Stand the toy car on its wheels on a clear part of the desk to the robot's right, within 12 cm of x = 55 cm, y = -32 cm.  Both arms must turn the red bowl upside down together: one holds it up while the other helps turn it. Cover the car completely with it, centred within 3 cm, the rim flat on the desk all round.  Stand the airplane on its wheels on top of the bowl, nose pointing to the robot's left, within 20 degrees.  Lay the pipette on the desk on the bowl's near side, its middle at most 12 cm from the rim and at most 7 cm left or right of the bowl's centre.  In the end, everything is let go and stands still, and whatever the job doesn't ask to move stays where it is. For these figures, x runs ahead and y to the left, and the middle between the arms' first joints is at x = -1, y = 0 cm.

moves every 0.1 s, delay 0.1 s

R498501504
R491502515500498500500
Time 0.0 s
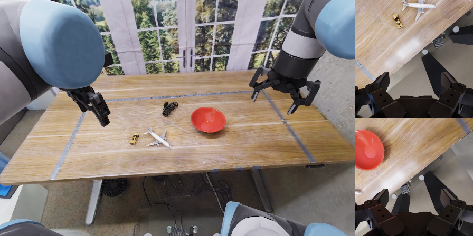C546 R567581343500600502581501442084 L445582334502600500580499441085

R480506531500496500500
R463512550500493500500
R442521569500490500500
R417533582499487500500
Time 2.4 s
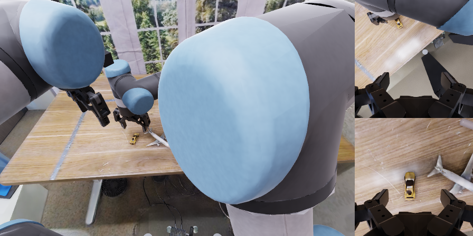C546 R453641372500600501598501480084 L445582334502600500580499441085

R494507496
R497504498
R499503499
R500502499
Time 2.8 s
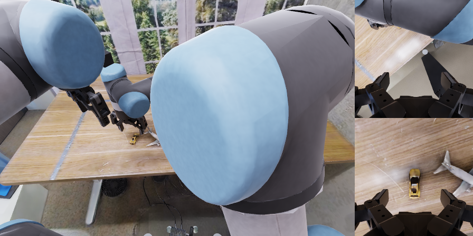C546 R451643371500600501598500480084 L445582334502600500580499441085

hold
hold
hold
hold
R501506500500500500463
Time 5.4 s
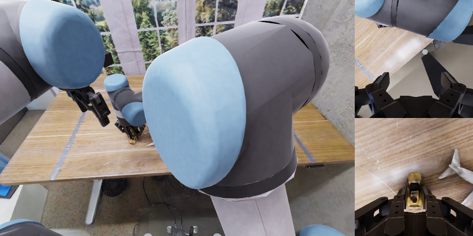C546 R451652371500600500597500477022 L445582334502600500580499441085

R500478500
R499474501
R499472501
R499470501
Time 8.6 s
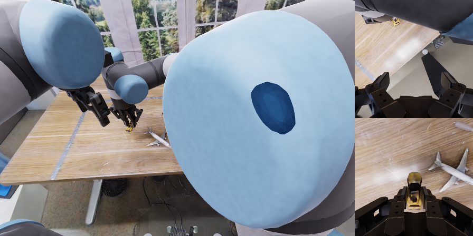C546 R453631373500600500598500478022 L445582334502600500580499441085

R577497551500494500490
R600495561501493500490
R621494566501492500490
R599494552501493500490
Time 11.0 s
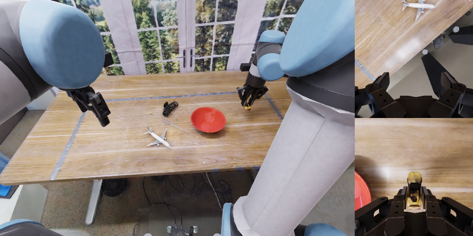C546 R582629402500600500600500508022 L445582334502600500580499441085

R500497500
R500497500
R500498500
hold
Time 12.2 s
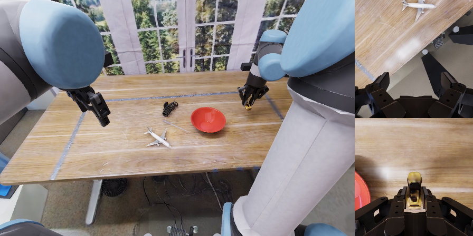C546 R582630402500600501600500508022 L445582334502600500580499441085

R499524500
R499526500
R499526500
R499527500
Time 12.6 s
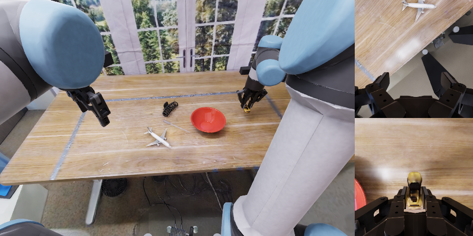C546 R582635402500600501600500508022 L445582334502600500580499441085

R499527500
R499527499
R499527499
R499526499
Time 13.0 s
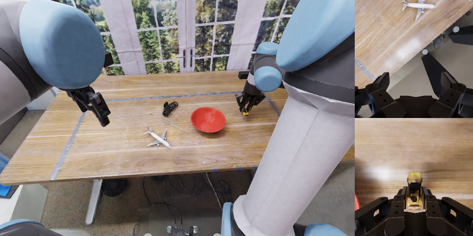C546 R582640402500600501600500508022 L445582334502600500580499441085

R499526499
R499526499
R499524499
R499523500
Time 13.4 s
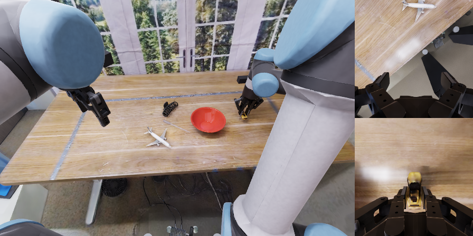C546 R582646402500600501600500508022 L445582334502600500580499441085

R499519500
R499516500
R499513499
R499511499
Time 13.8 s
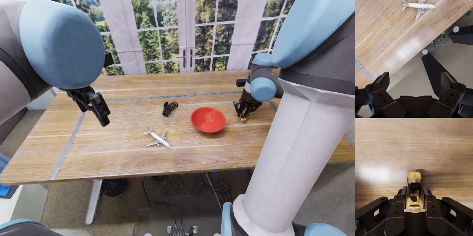C546 R582650402500600501600500508022 L445582334502600500580499441085

R499509499
R499507499
R499506499499500500525
R499505499499500500525
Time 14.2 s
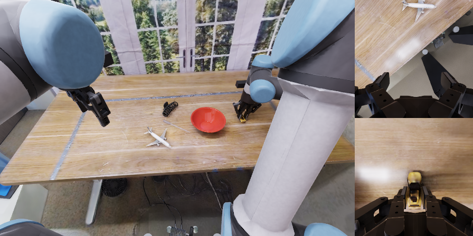C546 R582651402500600501600500508022 L445582334502600500580499441085

R499504499499500500525
R499503500499500500525
R500499500499500500517
R500495500
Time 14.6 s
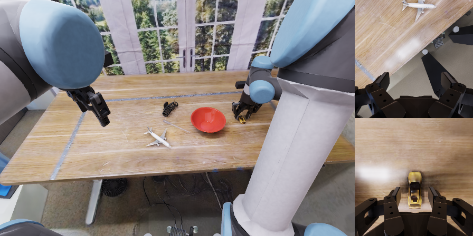C546 R582652402500600500600500508047 L445582334502600500580499441085

R500488500500500500537
R501483501500500500537
R501477501501500500537
R501474502501500500537
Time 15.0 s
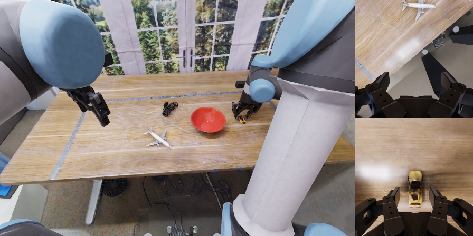C546 R582650401500600499600500508062 L445582334502600500580499441085

R501472502501500500522
R501471502501500500508
R501477502
R501482502
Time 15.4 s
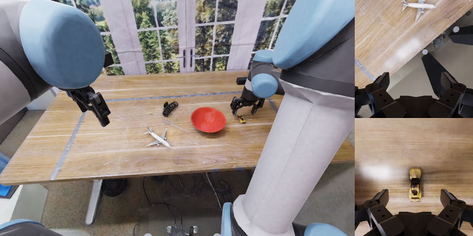C546 R582645401500600499600500508084 L445582334502600500580499441085

R501488502
R501491502
R501493502
R501494502
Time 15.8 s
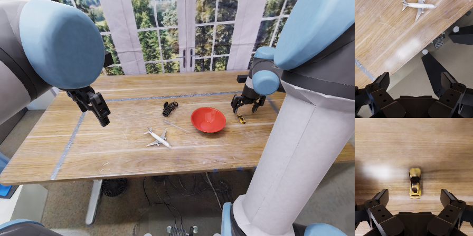C546 R582643401500600499600500508084 L445582334502600500580499441085

R501495501
R501496501
R501498500
hold
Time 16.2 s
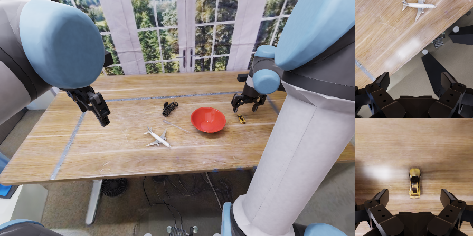C546 R582642402500600500600500508084 L445582334502600500580499441085

hold
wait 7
L504501504500499499500
L515506516499497496500
L532513535499494492500
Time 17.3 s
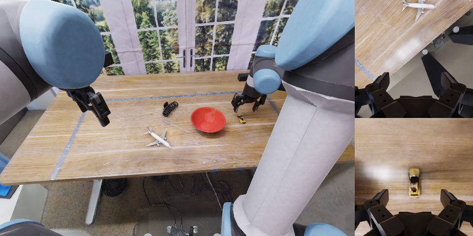C546 R582642402500600500600500508084 L446582334502600500581498441085

L553522556498490488500
L573533576497487483500
L590546592495484479500
L575539575495487482500
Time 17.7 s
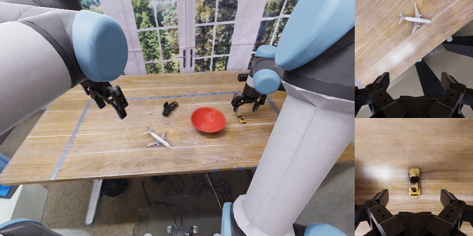C546 R582642402500600500600500508084 L459588348513599499585488448085

L583549581494486480500
L590561583492485478500
L572550566493488483500
L580563569491486480500
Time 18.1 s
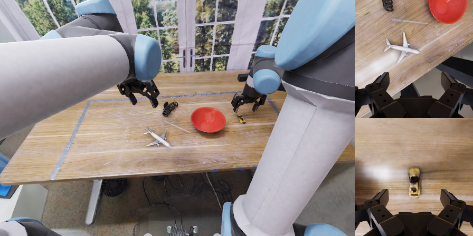C546 R582642402500600500600500508084 L479600368530595496587471460085

L583572567490486479500
L566560553492489483500
L569568551490489482500
L566571544490489483500
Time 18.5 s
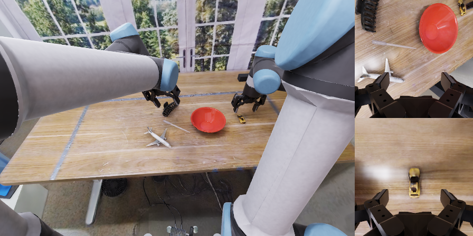C546 R582642402500600500600500508084 L496615382545589493585455472085

L563573539489490483500
L556569532490491484500
L543555523492493488500
L528537514494496492500
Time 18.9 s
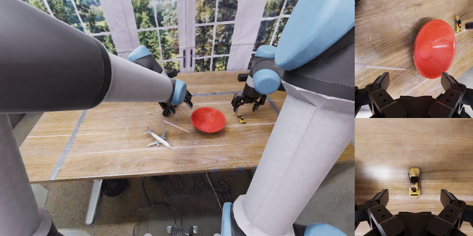C546 R582642402500600500600500508084 L510632391557582490580442483085

L517522508496498495500
L509511505498499497500
L505505503
L503502502
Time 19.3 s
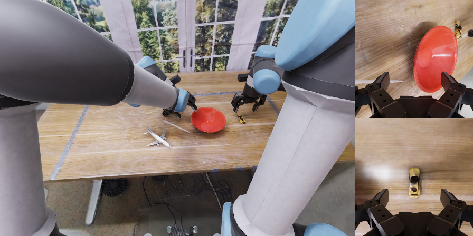C546 R582642402500600500600500508084 L514637393560579489578439486085

L502501502
hold
hold
hold
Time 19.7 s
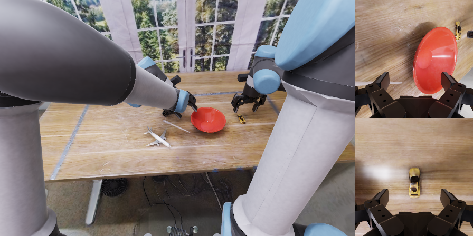C546 R582642402500600500600500508084 L514638393561579489577438486085

hold
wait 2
L502504500500500501460
L505509500500500500460
L508513500500500500460
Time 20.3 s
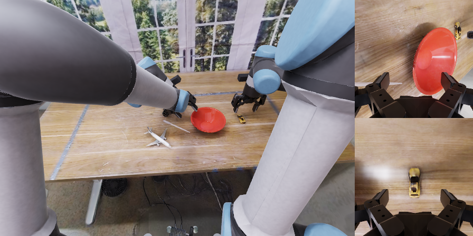C546 R582642402500600500600500508084 L514638393561579489577438486085

L511516500
L511516499500500500461
L511516498500500500475
L509514498500500500489
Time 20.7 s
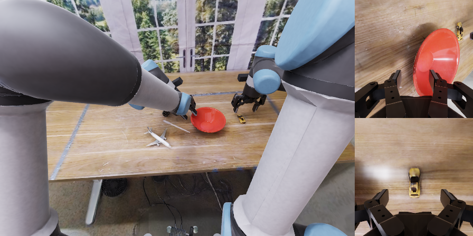C546 R582642402500600500600500508084 L517641394561578489577438486045

L508512497500500500491
R498498500500498502500 L506510497500500501461
R497497500500496504500 L504508497500500501464
R494493499499493506500 L502507497499500501464
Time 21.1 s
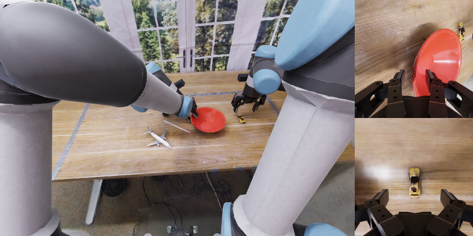C546 R582642402499600500600501509084 L519643394561579489577438486036

R493490499499492508500 L501505498499500500464
R491486498499491509500 L500504498499500500475
R489483497499491509500 L500503498499500500488
R488481497499491510500 L500502498500500500493
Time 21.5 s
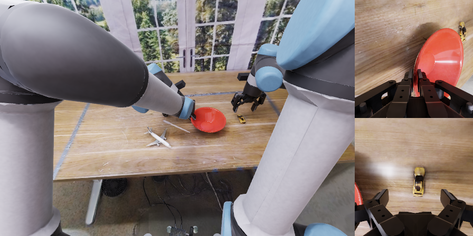C546 R580640401493600498599508515084 L519644393561579489577438486007

R487480496500491510500 L499502498500500500493
R486479496500490510500 L500499498500500500493
R486479496500490510500 L500496499
R486479496500490509500 L501491499
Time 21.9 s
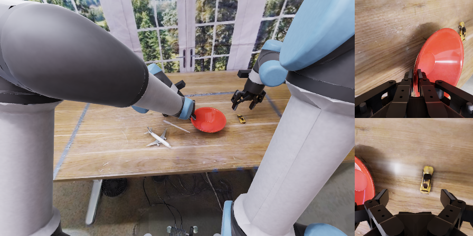C546 R576636400485599496596516523084 L519644393561578489577438486007

R486479497499490509500 L502485499
R486479497499491509500 L502480499501502501493
R486479497499491509500 L503476500502504500493
R486479496499491510500 L504473501503507500493
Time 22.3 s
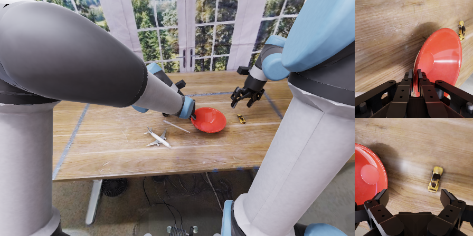C546 R573631399478597493592523530084 L519642393560579488578438486007

R486479496500491510500 L505472501505510500493
R487479496500491510500 L506471502506512500493
R487479496500490510500 L506471502507514500493
R487478496500490510500 L507470502507514500493
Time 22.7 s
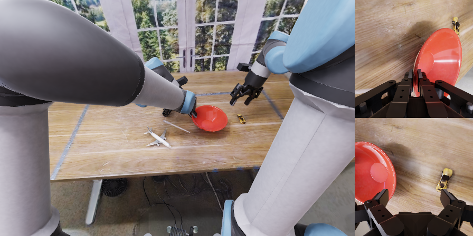C546 R569627398470595491588531537084 L520638392559579486576439478007

R486478496500490509500 L507470502507515499493
R486478496499491509500 L508470502507515499493
R486478496499491509500 L508470501507515499493
R486479496499491510500 L509470501508515499493
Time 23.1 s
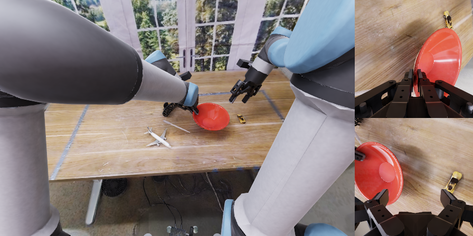C546 R566622396464592487582538543084 L522632392557580482573441466007

R486479496499491510500 L509471501508515499493
R486479497500490510500 L510471501508515500493
R486479497500490510500 L510471501508515500493
R486479497500490510500 L511471502507513500493
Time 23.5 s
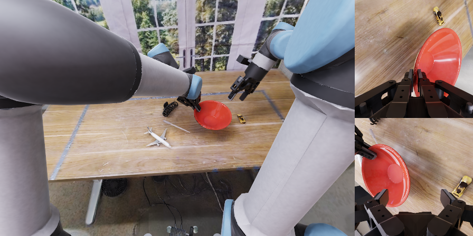C546 R562617395458589483575545549084 L524627392555581480568443454007

R486480496499491510500 L512472502506512499493
R489485497499493507500 L509477502504508499493
R492490498500495505500 L507481501503505499493
R496494499500497503500 L504486501502503499493
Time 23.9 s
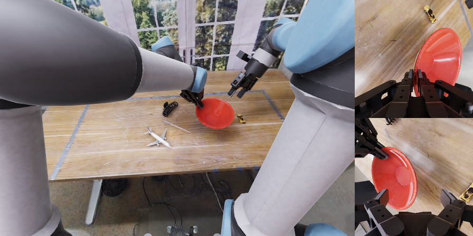C546 R560613394453586479568550553084 L526623392553582478564444447007

R498497500 L503489501
L502490502
L502491502
L501492502
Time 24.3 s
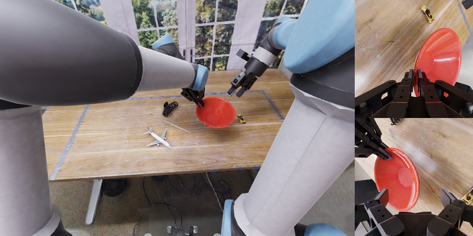C546 R559612394452585479567551554084 L526622392553582477563445446007

L501494501
L501496501
hold
hold
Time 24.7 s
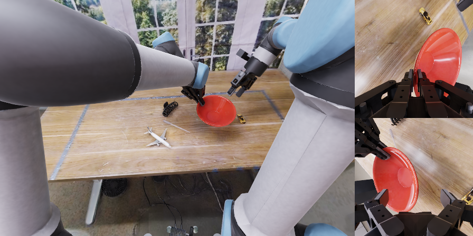C546 R559612394452585479566551555084 L527620393553582478563445445007

hold
L499502499
L499502499
L499502499
L499502499
L499502499
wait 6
R499505499500500500460
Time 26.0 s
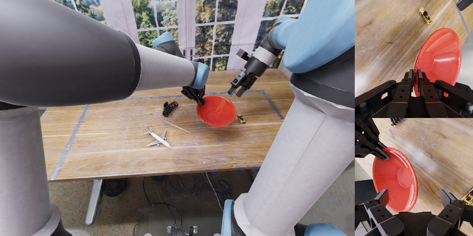C546 R559612394452585479567551555084 L527620392553582478563445445007

R499509498500500501460
R497512497500500501460
R495515497
R494516497500500502467
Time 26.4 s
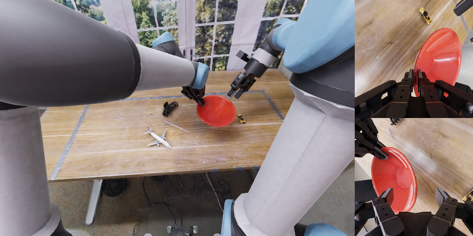C546 R559614394452585479566551555055 L527620392553582478563445445007

R492517496500499502481
R492516496500499502491
R491516496500499502492
R491514497
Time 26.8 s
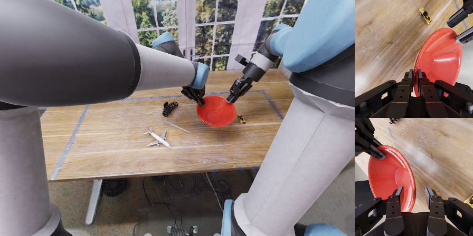C546 R557617393451584479566552555036 L527620392553582478563445445007

R492512497
R493509498500500501464
R494507498500500500464
R496505499500500500464
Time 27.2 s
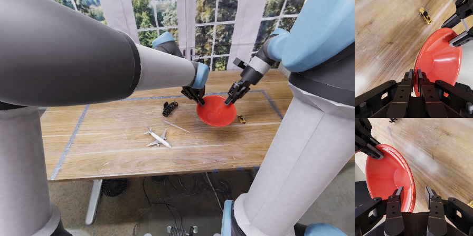C546 R556620392450584479565552555035 L527620392553582478563445445007

R497503499
R498502499500500500479
R498501500500500500493
R498501500500500500493
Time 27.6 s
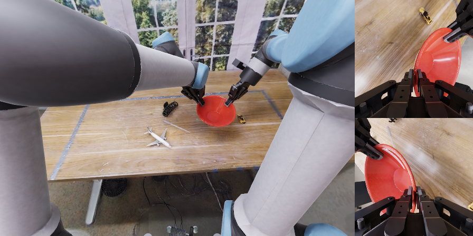C546 R556621392450584479566552555006 L526620393553582478563445445007

R499501500500500500493
R500499501504500500493 L502499501504500499493
R501498502508500499493 L503498502508500499493
R503495504515500497493 L505496504516500497493
R504491505522500496493 L506494506522500496493
R506489506527500495493 L508492507527500495493
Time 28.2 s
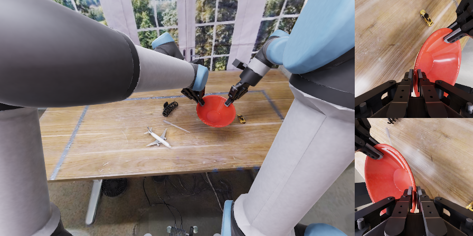C546 R556620393452586486566547558006 L527621393554583485562449441007

R506487507530499495493 L508491507530500494493
R507486507531499494493 L509490508531500494493
R507485508532499494493 L509489508532500494493
R507485507532499494493 L509489508532500494493
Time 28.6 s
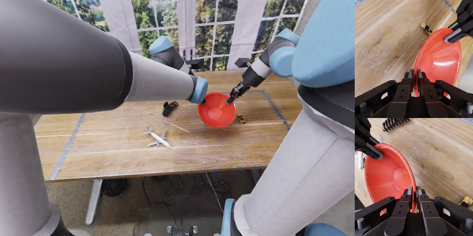C546 R558618395456589508568528568006 L528619396557582505560462430007

R507484507532500494493 L509488508533500494493
R507484507532500494493 L509488508533500494493
R506484507532500494493 L509488508533501494493
R506484506533499494493 L509488507533501494493
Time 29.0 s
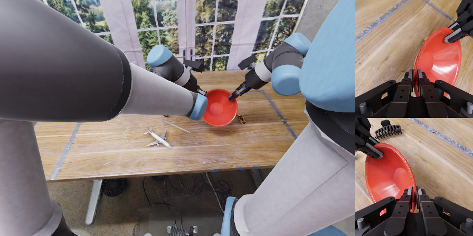C546 R559615397460586531569506572006 L530617398561575526559479422007

R506484506533499494493 L509488507533501494493
R507484505532499494493 L509488507533501494493
R507484505532499494493 L509488507532500493493
R507484505532500494493 L510489507532500493493
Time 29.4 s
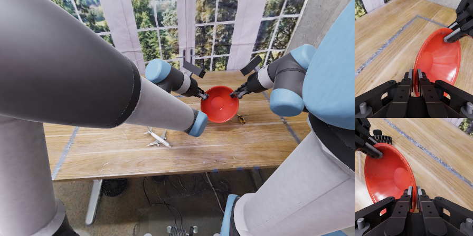C546 R561611399463576553568483571006 L532615400564562545558498419007

R507485504532500494493 L510489507532500493493
R507485504532500493493 L510489507532501494493
R506486504532500493493 L509489507532501494493
R506486504532500493493 L509489506532501494493
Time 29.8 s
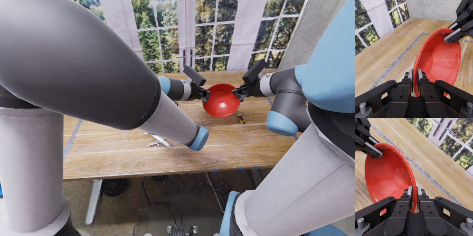C546 R563608400467561572567461563006 L534612403567545559559517421007

R506486503532500494493 L509489506532500494493
R506486503532499494493 L509488506533500494493
R506486502532499494493 L510488506533500494493
R505488502528499495493 L509489505529500495540
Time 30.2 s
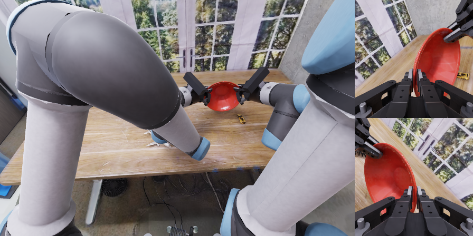C546 R564605401470541586565443550006 L536609405569524569560535428007

R505490501524500495493 L508491504525501496540
R504493501517500497493 L505494501517501497540
R504496501511500498493 L502496498511501498540
R505499502506500497493 L498498494506500499540
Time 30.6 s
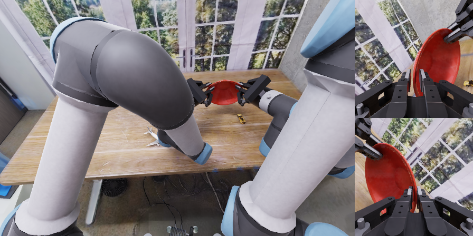C546 R565603402471526592562432539006 L537607406569508572561546435029

R508500503504500495493 L494499491503500499540
R512502506503501492493 L490500488501500500540
R516504508503502489493 L487500487500500500538
R519506509504503485493 L484499486500500500533
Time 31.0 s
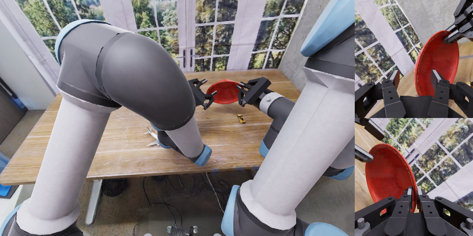C546 R567603402472524593560429537006 L535606404569506572561547437064

R521507510505504481493 L483497485500500500521
R521509510505504479493 L481496485500500500507
R521510510506504477493 L481495486
R520511510506504476493 L480495486494496501500
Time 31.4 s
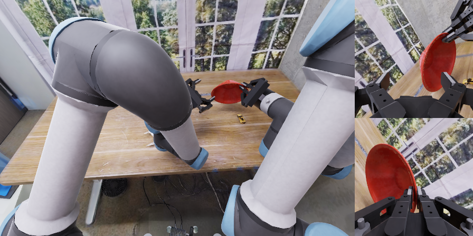C546 R572605404479524595549419532006 L531606401570506572561547436085

R519512510506504476493 L480495487487491502500
R518514509506504476493 L479495488481487502500
R517514508505504476493 L479496488477484503500
R513512507504504481493 L483497490481487502500
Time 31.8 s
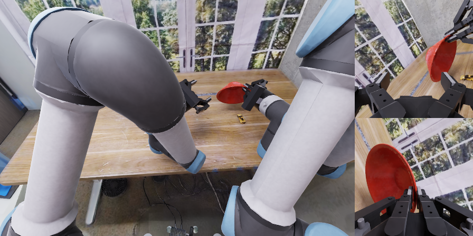C546 R576608406486523596533410527006 L527605398564515575565541436085

R511511506504503482493 L484497490481487502500
R510511505504503483493 L485497491482488502500
R509511505504503485493 L486497492483489502500
R509511505504503485493 L486497492483489502500
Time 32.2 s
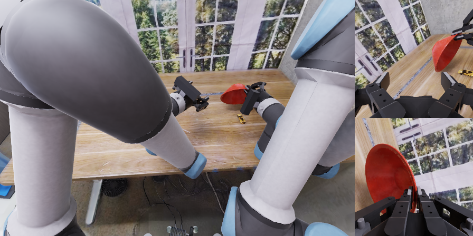C546 R578611408492522597520405523006 L523604396555529578572531438085

R508511504503503486493 L487497492484489502500
R507510504503502486493 L488498493485490502500
R506509504503502487493 L489498493486490502500
R505508503503502489493 L490498494487491501500
